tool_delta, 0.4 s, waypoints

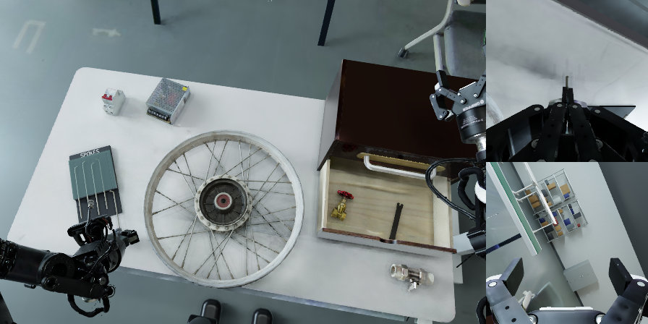R 430 549 436, -7 -9 99, 43 -90 -5, 87. L -333 927 162, -15 86 48, -96 0 -29, 2. Camera 950, 0 93 37, 100 0 0

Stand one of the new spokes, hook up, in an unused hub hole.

L505501483500501499498
